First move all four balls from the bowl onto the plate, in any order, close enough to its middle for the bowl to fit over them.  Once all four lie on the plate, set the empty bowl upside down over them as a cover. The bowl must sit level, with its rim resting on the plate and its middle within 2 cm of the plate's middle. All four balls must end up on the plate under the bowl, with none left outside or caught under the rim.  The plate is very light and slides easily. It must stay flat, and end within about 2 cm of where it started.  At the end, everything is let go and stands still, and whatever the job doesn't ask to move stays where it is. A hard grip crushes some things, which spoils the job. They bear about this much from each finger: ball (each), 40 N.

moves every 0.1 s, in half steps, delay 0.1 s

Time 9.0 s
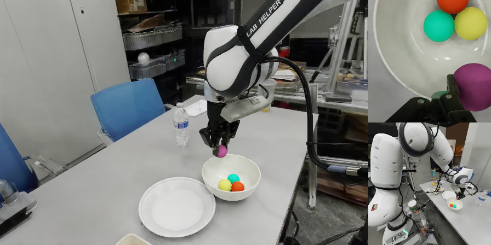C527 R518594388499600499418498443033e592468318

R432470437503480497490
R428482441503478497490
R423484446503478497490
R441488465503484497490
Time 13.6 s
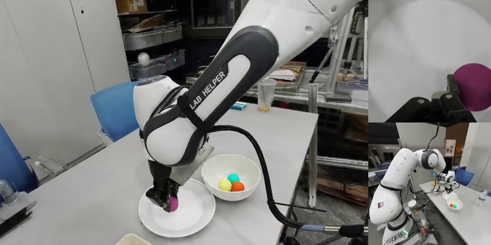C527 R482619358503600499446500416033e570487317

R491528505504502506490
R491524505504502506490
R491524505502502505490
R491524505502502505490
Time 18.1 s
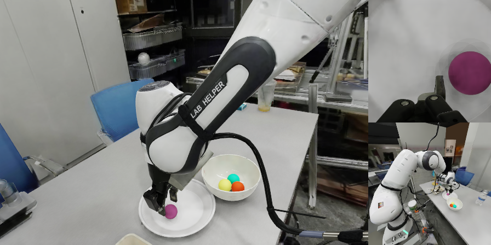C527 R479616360499600501445500417052e571486316

R541360501497506497500
R573404509497512497500
R598446516497516497500
R611480517495520496500
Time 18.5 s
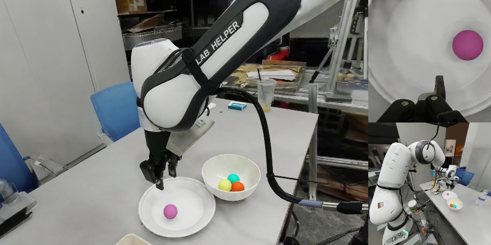C527 R484598363499600502442501419052e578477314

R615498517495522498500
R611502517496522500500
R608500518497522503500
R577498508498516504500
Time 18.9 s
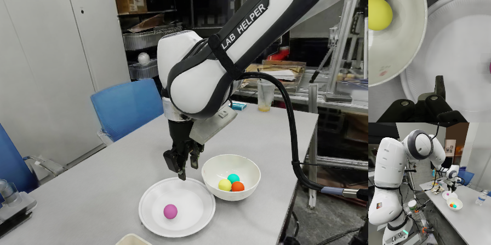C527 R499598368502600500434501425052e585471314

R576494508498516504500
R579494509500518504500
R589494516500522504500
R570496510500516504500
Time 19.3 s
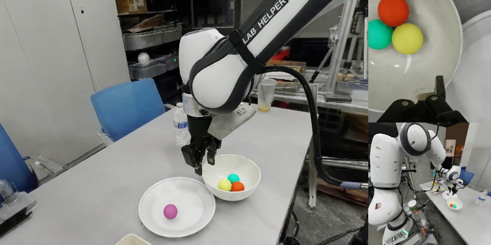C527 R509597371502600500430502429052e589468313

R569496511500516504500
R564496509498516504500
R562496508498516504500
R558496508500514504500
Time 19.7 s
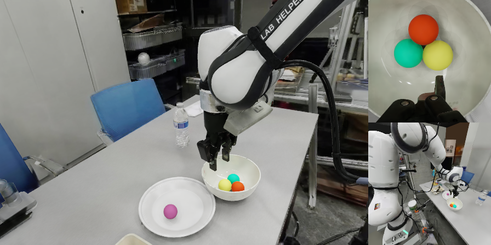C527 R520597374502600500424502435052e594464313

R548496506500512504500
R539496502500510504500
R532496501500510504500
R526496501500508504500
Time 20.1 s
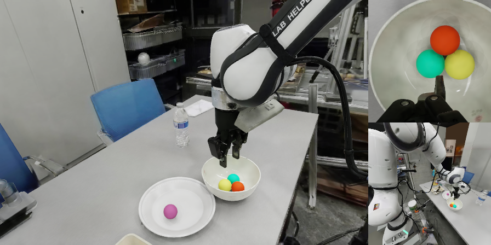C527 R525597376502600500422502438052e597463312

R524496500500508504500
R523498502500508504500
R523498502500508504500
R522498501500508504500
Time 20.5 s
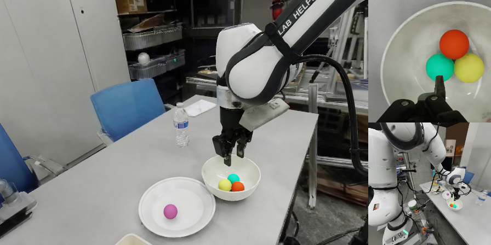C527 R529597377502600500420502440052e598462312

R516498498499506506500
R510498498499504506500
R506496496
R504498495
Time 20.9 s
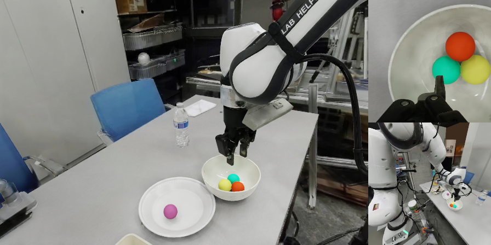C527 R531597378502600500419501442052e599462312

R504498495
R504498495
R503498497
R502498496
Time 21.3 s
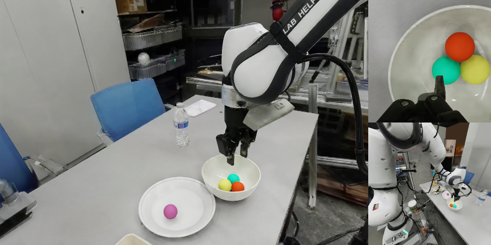C527 R531597377501600500418500443052e600461312

hold
hold
hold
hold
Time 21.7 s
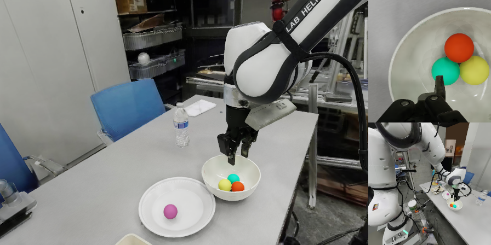C527 R531596377500600500418500442052e600461311

hold
hold
R503522499
R504542495
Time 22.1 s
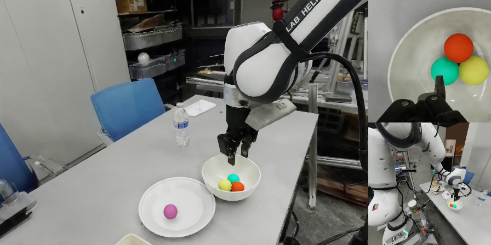C527 R531597377499600500419499442052e600461312

R507572494
R505594494
R503592497
R500590500
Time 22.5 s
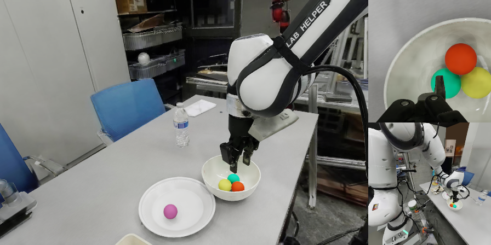C527 R533606375499600500419499442052e597463314

R496578505
R495568506
R494558508
R491548509
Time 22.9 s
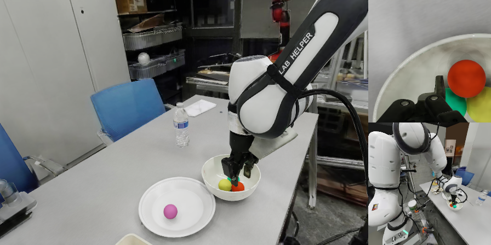C527 R533615374499600500419499442052e593467317

R491542509
R489536510
R489534510
R488534512
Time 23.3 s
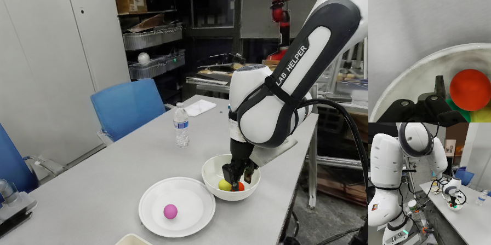C527 R534619374499600500418499442052e591469319

R488534512
R488534512
R488528512
R488522512
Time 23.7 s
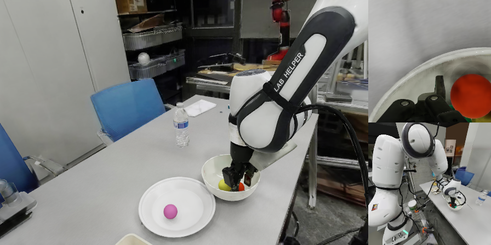C527 R534622374499600500418499442052e590470320

R488518512
R488514512
R489514510
R493510506
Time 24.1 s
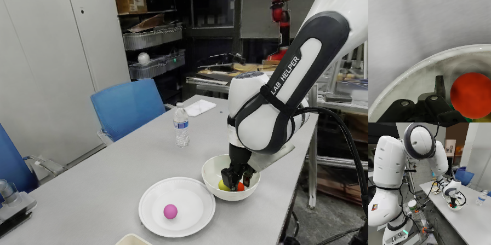C527 R533623375499600500419499442052e589471321

R497506503
hold
hold
R502496496
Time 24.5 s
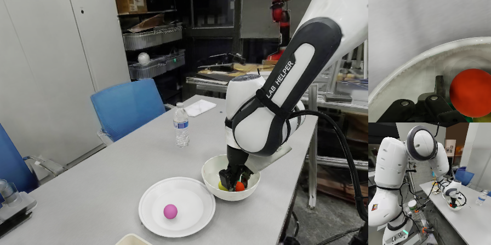C527 R532624376499600500419500442052e587473322

R503496497
R503496497
R503496497
R503496497
R503496497
R503496497
R503496497
R503496497
R503496497
R503496497
R501496498
R501496498
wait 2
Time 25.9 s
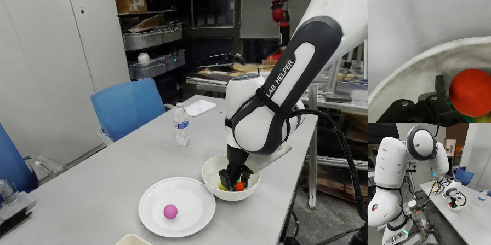C527 R532624376500600500419500442052e588473321

hold
hold
hold
R503502499501500498467
R503500499501500498467
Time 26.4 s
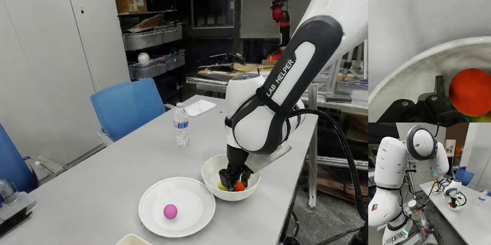C527 R532624376500600500419500442048e588473321

R501500498500500500471
R500500500500500500481
R500500500500500500485
R500500500500500500485
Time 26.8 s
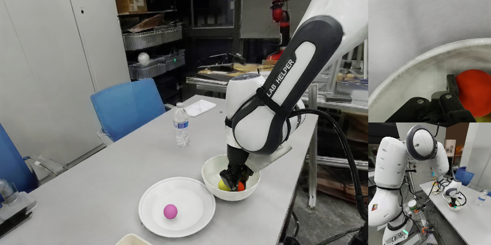C527 R532624375500600500419500442033e588472321

R500500500500500500485
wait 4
R500472500
R500444500
R500400500
R502364501
R501346498
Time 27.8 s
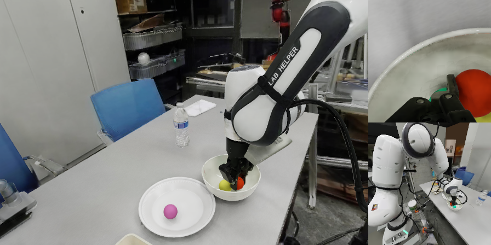C527 R531614376499600498418499442033e593468318

R497340497503498499490
R470386493503492497490
R442436492503488497490
R422478493503484497490
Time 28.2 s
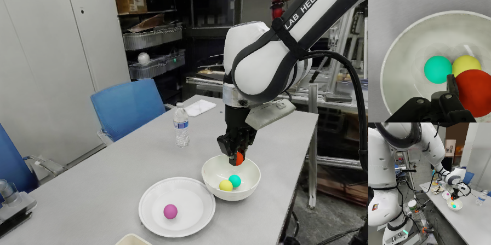C527 R528593374498600498420498440033e600461311

R406510499504482495490
R396524506504482495490
R389534512504480495490
R411534517504486495490
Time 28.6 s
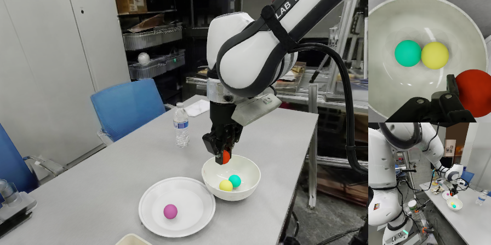C527 R518591371498600499425498434033e598462310

R409534518503484497490
R406532519502484496490
R394532516502480496490
R409528516503484497490
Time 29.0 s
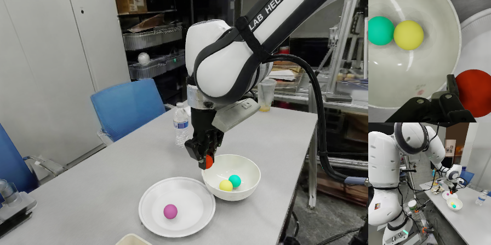C527 R507594370499600498430498428033e591466313

R406532515503484497490
R401536515503482497490
R393536513503480497490
R409534516503484497490
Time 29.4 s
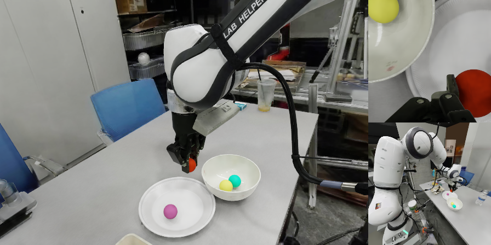C527 R493595369499600498437498422033e584473315

R418556516503486497490
R426576517503488497490
R427592515503488497490
R442606516503490497490
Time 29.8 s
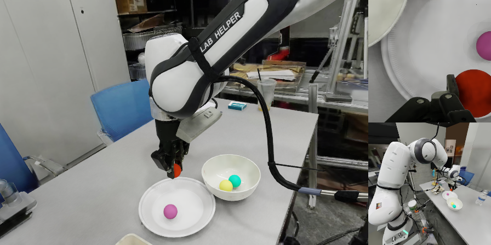C527 R485601368499600498442498419033e577480317

R455606517503492497490
R467600520505496498490
R470586522506496501490
R470572522507498503490
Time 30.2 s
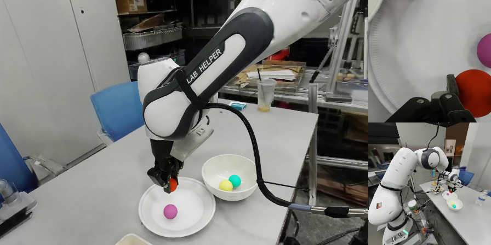C527 R482613368502600497444498417033e572487320

R471560520507498503490
R474554519507498503490
R475548517507498503490
R477546516507498503490
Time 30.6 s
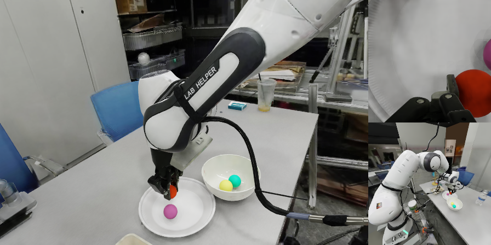C527 R482618369502600497444498417033e570491321

R477544516507498503490
R477544516507498503490
R477546516505498502490
R477540516505498502490
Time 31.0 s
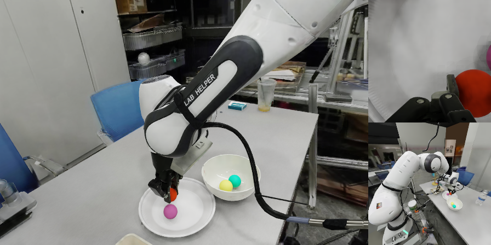C527 R482621369501600497444498417033e569492321

R477534516507498503490
R477530516507498503490
R478526514507498503490
R480526515507498503490
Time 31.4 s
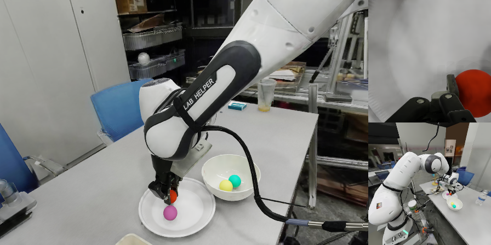C527 R482622369501600497444498417033e569494322

R480526515505498502490
R483524512
R487518509
R491510505
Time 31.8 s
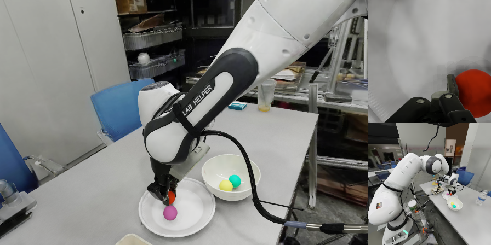C527 R480625370501600499445500416033e568496322

R497502503
hold
hold
R503498497
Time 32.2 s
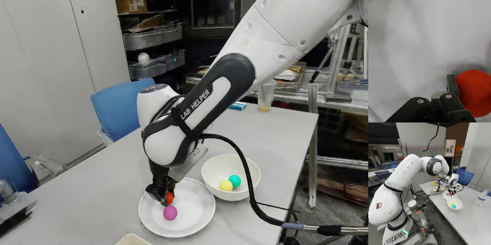C527 R479626371500600500445500416033e567497323

R503498499
R503498499
R503498499
R503498499
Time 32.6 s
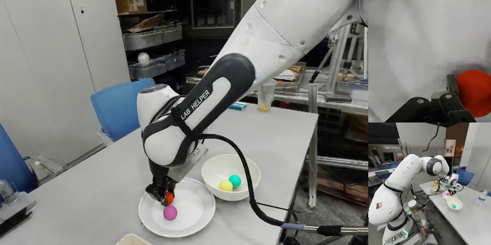C527 R479626371500600500445500417033e567497323

R503498499
R503498499
R503498499
R503498499
R503498497
R503498497
R503498497
R503498497
R503498497
R503498499500500500518
R503498499500500500518
R503498499500500500518
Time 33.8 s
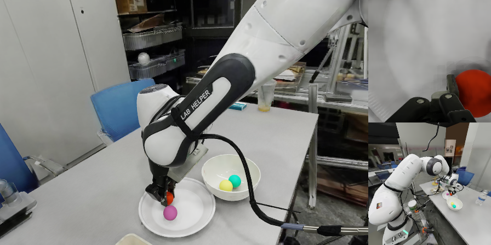C527 R479626371500600500445500417042e567497323

R503498499500500500509
R503498499
R503498499
R503498499
R503498499
R503498499
R503496499
hold
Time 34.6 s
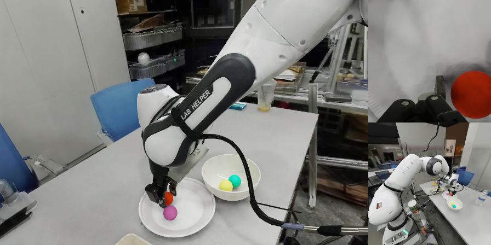C527 R479626371500600500445500417051e567497322

R500472500
R500446500
R500406500
R505374498
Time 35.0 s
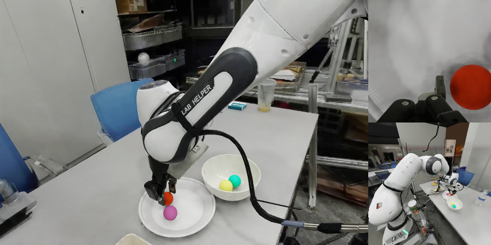C527 R478622371499600500445500417051e568494322

R522362499499494497500
R537362501499488497500
R567406508499476497500
R588446513496466498500
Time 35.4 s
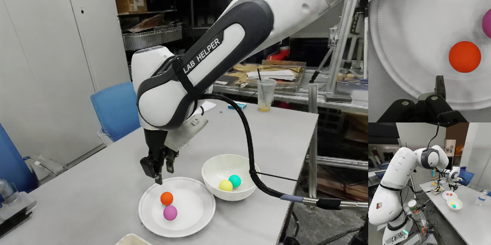C527 R479602372499600501446501416051e574484319

R587482515496466498500
R593498518496462498500
R587502517497458501500
R570500514498460504500
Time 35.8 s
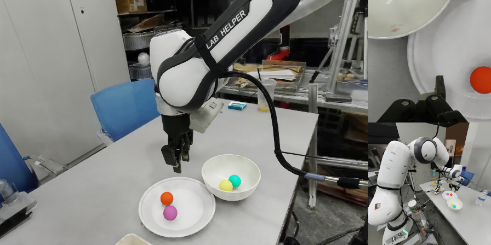C527 R495598375503600500461501408051e582476318

R572496515498458505500
R576494517499456506500
R567492517499460506500
R571492519499460506500
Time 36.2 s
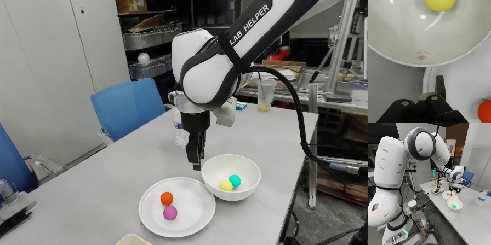C527 R505598377503600500476501403051e587472319

R574492520499458506500
R564492518499462506500
R563492520499462506500
R555490518501464507500
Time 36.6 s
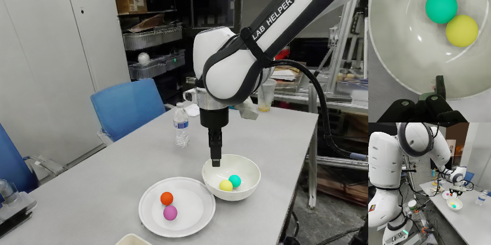C527 R519598380503600499494499400051e594467319

R547492517501466507500
R539492515501470507500
R525492513501476507500
R516492514501480507500
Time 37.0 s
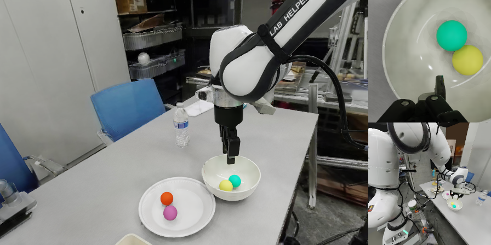C527 R527598382503600499507499400051e598465318

R511492514502482505500
R509492515502484505500
R507492514502484505500
R506492516501484507500
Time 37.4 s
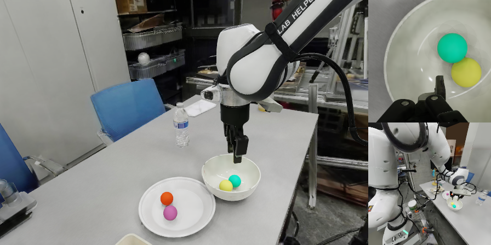C527 R530597382503600499511499401051e600463318

R508494517501484507500
R505494518501486507500
R500494515501488507500
R492492514501490507500
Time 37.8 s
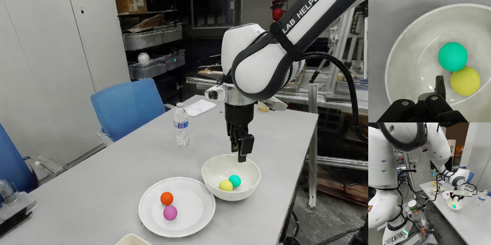C527 R533597383503600499516499401051e601463317

R488492512501492507500
R486492511501492507500
R486494511501494507500
R486494511501494507500
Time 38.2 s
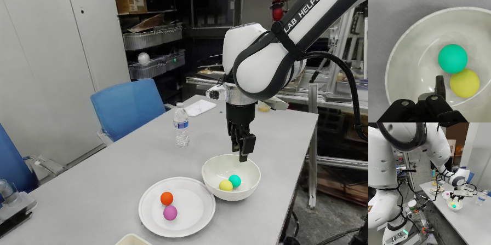C527 R533597383503600499517499402051e602463317

R489494510500496504500
R492496507
R491498505
R492498503
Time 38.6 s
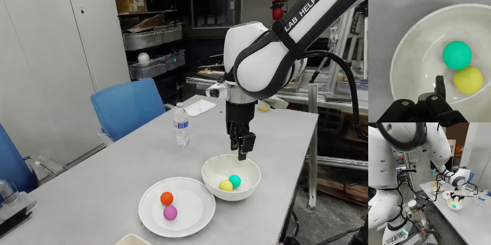C527 R533597384501600500520500402051e602463318

R493500501
R493500501
R495502502
hold
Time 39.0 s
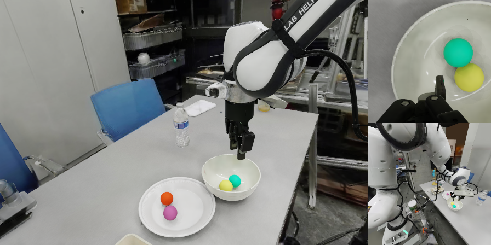C527 R532596384500600500520500402051e603463318

hold
R500504500
R500504500
R500504500
R500504500
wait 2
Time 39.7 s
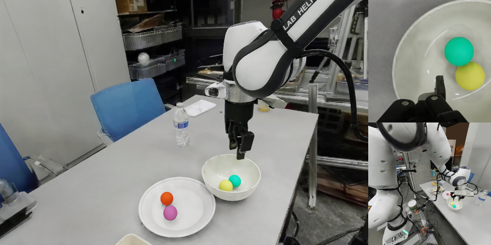C527 R532596384500600500519500402051e602463318

hold
hold
hold
hold
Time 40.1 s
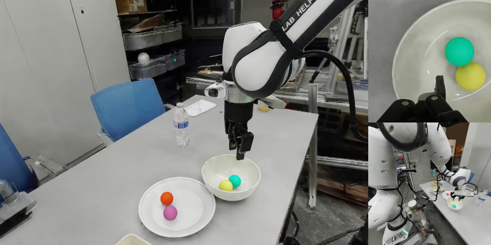C527 R532597384500600500519499402051e602463318

R503520499500496500500
R503542499500494500500
R502570501502492501500
R500590504502492501500
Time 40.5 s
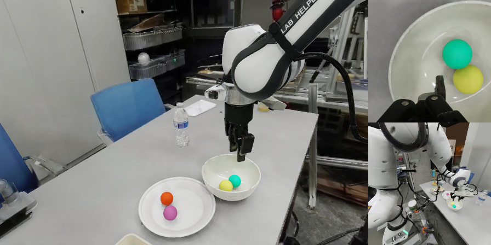C527 R532599384501600498521498402051e601464319

R499588508504492502500
R498584510505494502500
R496570514505496502500
R496558514507496503500
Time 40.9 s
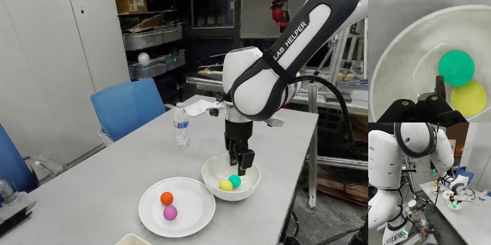C527 R533613383501600497523496403051e597469325

R495548515508498501500
R496538514508498501500
R494532513508498501500
R494526513508498501500
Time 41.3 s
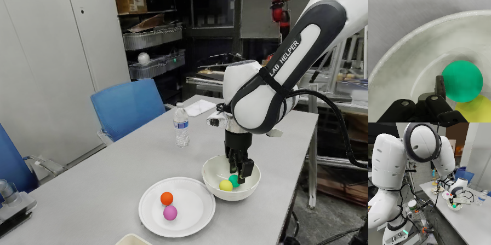C527 R533618383501600497524496403051e595472328

R495524511508498501500
R495524511508498501500
R496524509508498501500
R496522509506498501500
